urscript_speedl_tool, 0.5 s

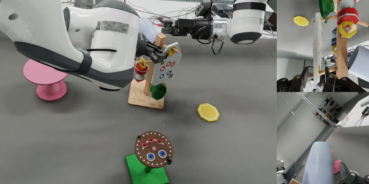R 159 472 731, -99 13 4, 13 74 67, 85. L 143 467 585, 75 49 44, -55 9 83, 34. Camera 787, 11 75 65, 99 -14 0

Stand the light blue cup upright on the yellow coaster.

speedl(in_tool([-0.002, 0.000, 0.031, 0.00, 0.02, 0.01]), a=5) # right
rq_move(0) # right
speedl(in_tool([-0.001, 0.000, -0.090, 0.00, 0.00, 0.00]), a=5) # left
rq_move(154) # left
